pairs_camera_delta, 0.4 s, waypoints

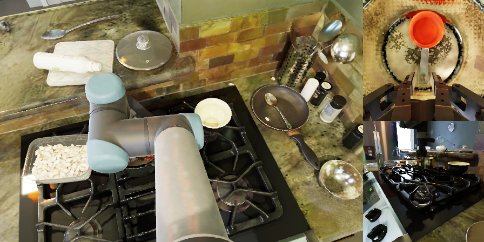R -155 92 797, 0 56 83, 71 58 -39, 27. Camera 827, 0 -55 -83

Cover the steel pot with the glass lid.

position x=+1 y=-70 z=-82 rotation rx=+0.3 ry=-0.3 rz=-0.7 grip=+1
